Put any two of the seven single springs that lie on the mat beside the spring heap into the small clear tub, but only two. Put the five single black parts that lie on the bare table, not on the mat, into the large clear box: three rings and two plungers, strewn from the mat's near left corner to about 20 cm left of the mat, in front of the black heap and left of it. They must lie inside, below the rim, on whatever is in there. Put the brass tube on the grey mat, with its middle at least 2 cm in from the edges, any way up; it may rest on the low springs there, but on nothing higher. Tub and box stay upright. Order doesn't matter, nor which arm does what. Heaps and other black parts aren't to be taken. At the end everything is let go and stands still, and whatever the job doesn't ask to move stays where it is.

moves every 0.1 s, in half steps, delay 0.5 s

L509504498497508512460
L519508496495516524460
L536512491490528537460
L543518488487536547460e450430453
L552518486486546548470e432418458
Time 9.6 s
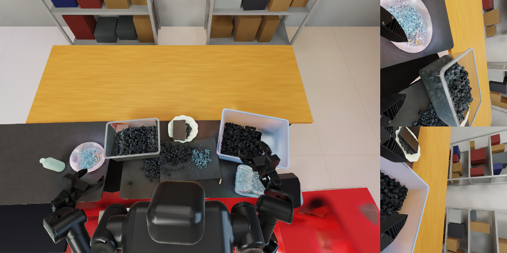C567 R572733329471528591595503530095e568753206 L381767298529559575594498465095e415743187

L552524479480548547481
L551524482481550544491
L554522485481552542500
L552522483480554540500
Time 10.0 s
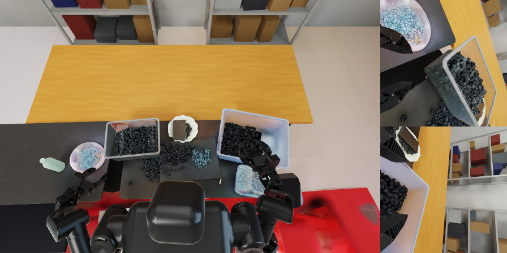C567 R572733329471528591595503530095e568753206 L385769297525569568586516452053e412738183

L555522484477558537500
L554524482477558532500
L551524482475560531500
L551524482475560526500
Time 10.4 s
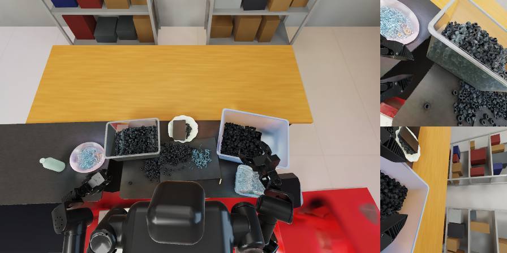C567 R572733329471528591595503530095e568753206 L394773295519584551555534424029e397723179

L551524485472560523500
L544526485474556519500
L537524490476552515500e457472617
L527524493483540510500
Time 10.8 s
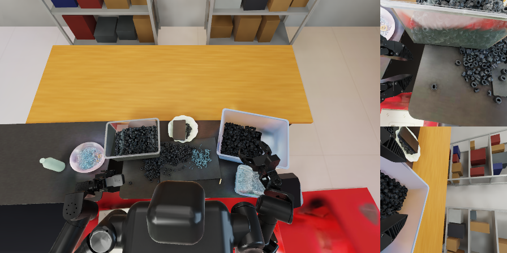C567 R572733329471528591595503530095e568753206 L404778292511595530511529405029e379712190

L520524497488528507500
L509516496492514503500
hold
hold
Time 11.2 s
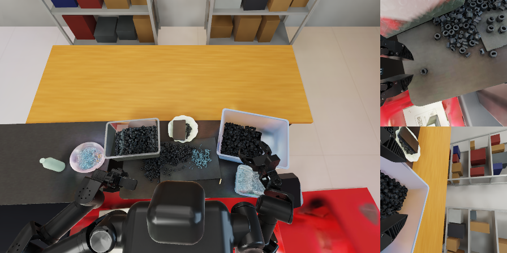C567 R572733329471528591595503530095e568753206 L413783288504600508467509406029e365704212

hold
L500510493
L500518487
L500526487
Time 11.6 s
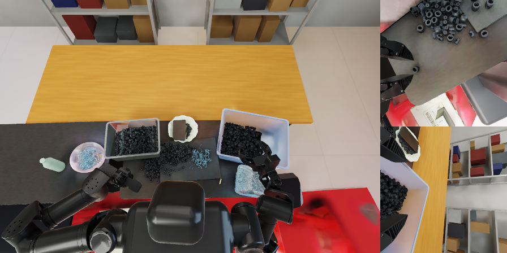C567 R572733329471528591595503530095e568753206 L417786288500600500451500413029e361700226

L501530494
L499524498
L498516497
L499510498
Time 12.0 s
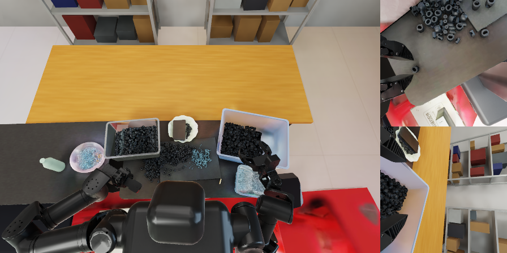C567 R572733329471528591595503530095e568753206 L417788287500600501451500413029e361700227

L500506497
L500504497500500500479
L502502499500500500479
L500500500500500500486
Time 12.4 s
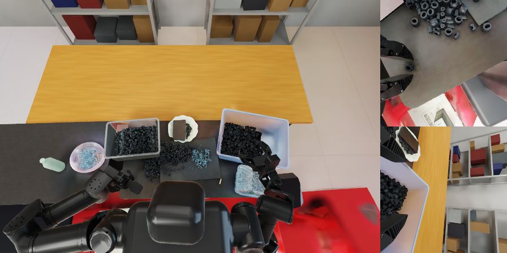C567 R572733329471528591595503530095e568753206 L417792286500600500451500413029e361700228

L500500500500500500494
L500500500500500500494
L500500500500500500494
hold
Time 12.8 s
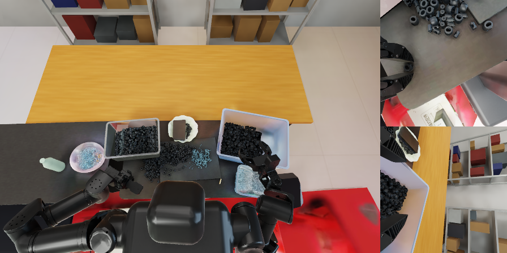C567 R572733329471528591595503530095e568753206 L417793286500600500451500413019e361699229

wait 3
L500488500
L500476500
L501444504
L500418507
L501390529507504500490
L498374544510508500490
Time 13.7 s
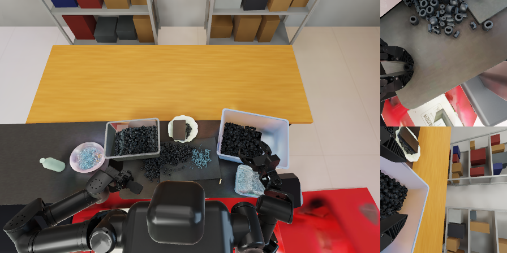C567 R572733329471528591595503530095e568753206 L417793286500600500451500413015e361700228

L492376573514512502490
L488384591517514502490
L482408613519518506490
L480430627520522507490
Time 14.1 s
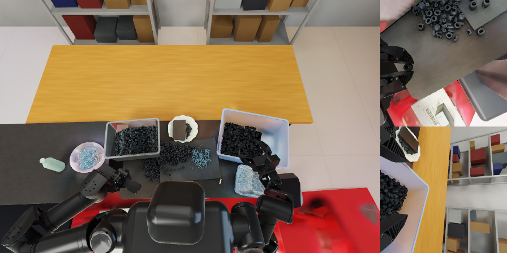C567 R572733329471528591595503530095e568753206 L416780286500600499450499413015e362702223

L477470634522524509490
L477500637522524509490
L480544604513518508490
L482572576509512508490
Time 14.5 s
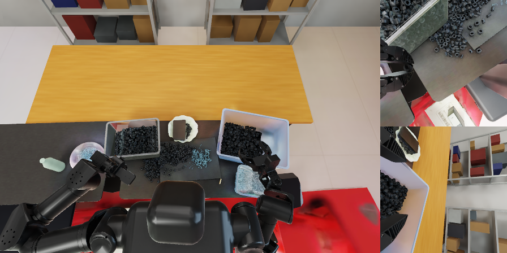C567 R572733329471528591595503530095e568753206 L415755303499600509441506420015e361697231

L488574534502508506490
L494560509
L498534501
L497512500
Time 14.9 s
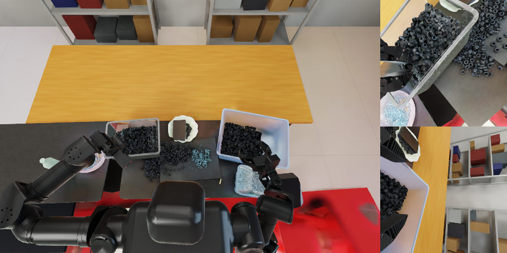C567 R572733329471528591595503530095e568753206 L412753327497597523429514431015e361686245

hold
hold
hold
L500498500500500500514
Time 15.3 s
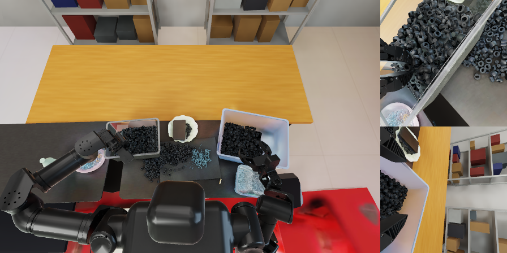C567 R572733329471528591595503530095e568753206 L410765335496597526425514435015e362683253

L500496500500500500513
L505466494500500500510
L510438487498502501500
L542426456494510499500
L567426423490516500500
L586460401486522501500
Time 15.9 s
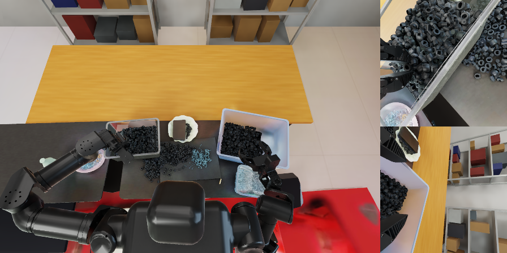C567 R572733329471528591595503530095e568753206 L410766335495597525425513435020e362682254

L591494395484524499500
L591530388483524500500
L587550388483522500500
L579576394483520498500
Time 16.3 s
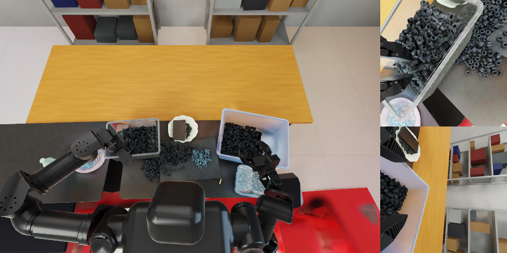C567 R572733329471528591595503530095e568753206 L415755327495598521422510438026e362682252

L570592403484518499500
L552606419486514501500
L538612437490512500500
L517594460490506500500
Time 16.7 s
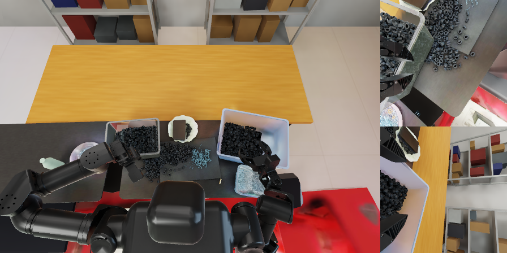C567 R572733329471528591595503530095e568753206 L434755307498599511414504450026e363680255

L505574474493502500500
L500538493
L498512491
hold
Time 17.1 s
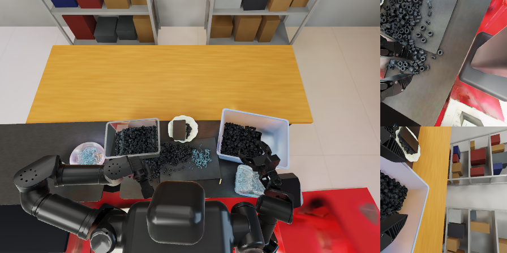C567 R572733329471528591595503530095e568753206 L447774291500600504409502459026e369679269

hold
L500510500500494500500
L499522498500488500500
L499528496498494501500
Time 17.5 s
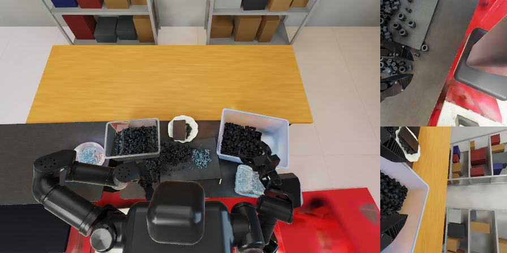C567 R572733329471528591595503530095e568753206 L449786287500600500408500461026e374684277

L499530496
L499522498
L499516498
L500510500
L499506498
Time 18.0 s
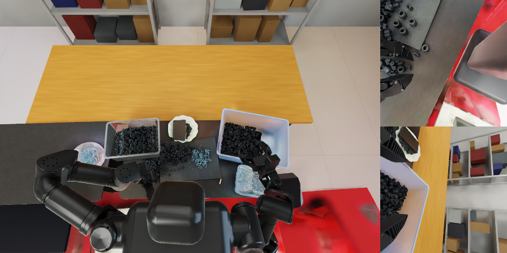C567 R572733329471528591595503530095e568753206 L449789287500600500410500457026e374685278

L499504498500500500474
L500502500500500500474
L500500500500500500483
L500500500500500500489
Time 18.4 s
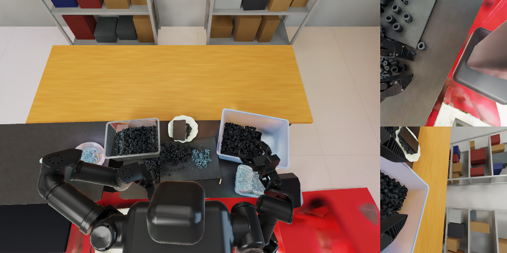C567 R572733329471528591595503530095e568753206 L449793286500600500410500457026e376687280

L500500500500498500489
L500500500500498500489
hold
hold
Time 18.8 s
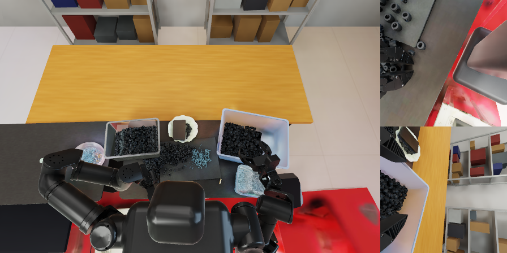C567 R572733329471528591595503530095e568753206 L449794286500600500410500457012e376687280

hold
hold
L499488498
L499476498
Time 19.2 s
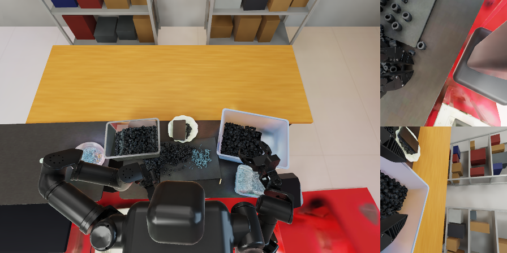C567 R572733329471528591595503530095e568753206 L449794286500600500410500457012e376687280

L499442506
L499416508502502499490
L498386534507504500490
L493370548510504500490
L488374581516506501490
L482386596516508501490
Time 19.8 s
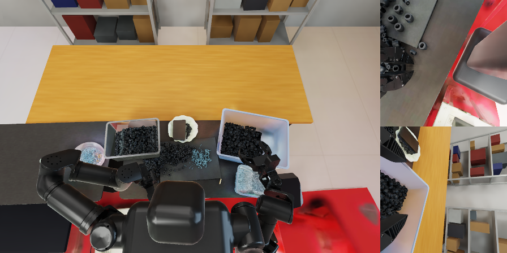C567 R572733329471528591595503530095e568753206 L448790286500600499410499456012e374686278

L474406619520508503490
L472424630522510503490
L467464634521510505490
L465496638519510506490
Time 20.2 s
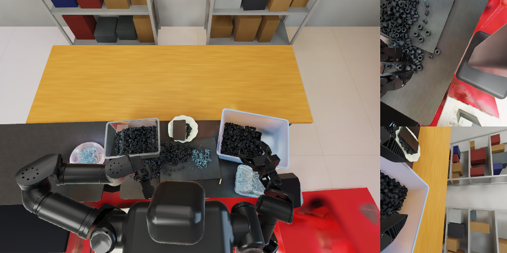C567 R572733329471528591595503530095e568753206 L447768292499600502409500459012e369678269

L471542606514508505490
L477576577511506504490
L487580532
L493564508
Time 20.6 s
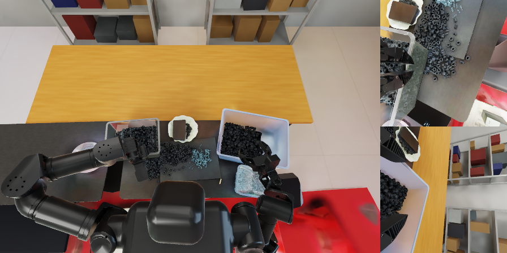C567 R572733329471528591595503530095e568753206 L442751316497599515406503466012e369672267

L497534500
L498512497
L500500500
hold
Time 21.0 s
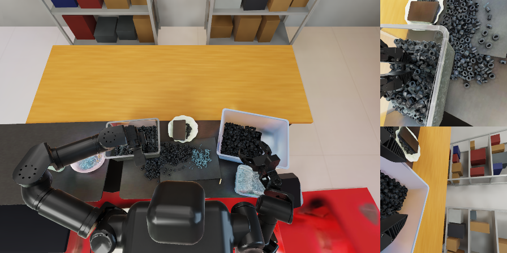C567 R572733329471528591595503530095e568753206 L437760337496596526404503472012e373671274

L501496502500500500517
L500494500500500500517
L502466496500500500514
L504438489498502501505
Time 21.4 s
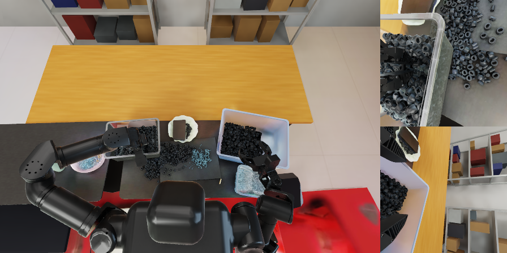C567 R572733329471528591595503530095e568753206 L436766337495597525404503472012e374673276

L525420454494506499500
L544418418489508498500
L558456390486512498500
L562496379486512498500
L561534370484512499500
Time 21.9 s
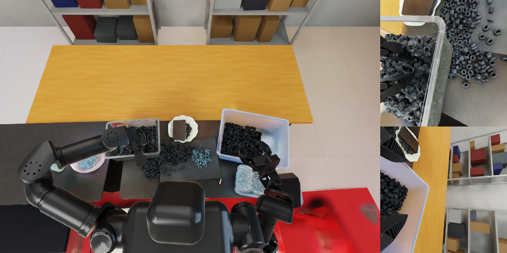C567 R572733329471528591595503530095e568753206 L436762336495597524404502472026e374672275

L559554374484512499500
L553578381483512498500
L548594390484512499500
L536606408486508501500
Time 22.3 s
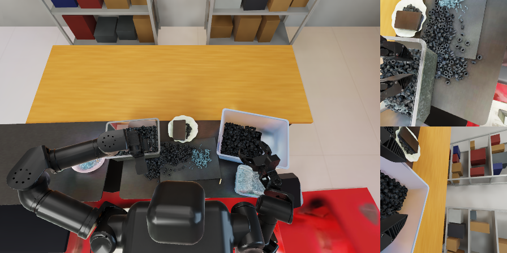C567 R572733329471528591595503530095e568753206 L445751318497599516403501477027e373669273

L527610425487506500500
L511592452490504500500
L503572473494502502500
L500538490
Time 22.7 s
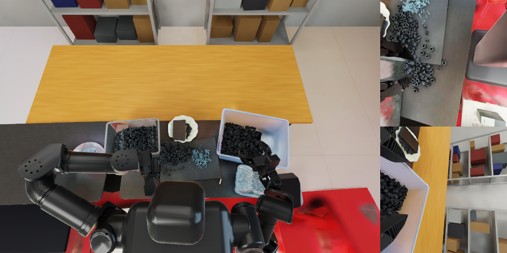C567 R572733329471528591595503530095e568753206 L457763295500600507401501484027e378671279

L497512492
hold
hold
L500510500
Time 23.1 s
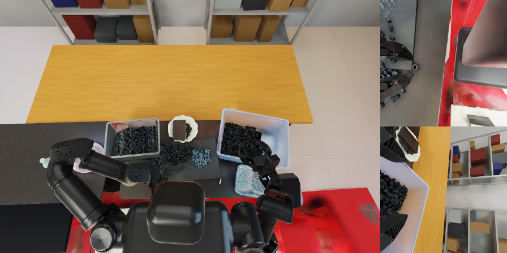C567 R572733329471528591595503530095e568753206 L463783283500600501401501488027e386680290

L499522498
L498530497
L498530497
L499524498
L499516498
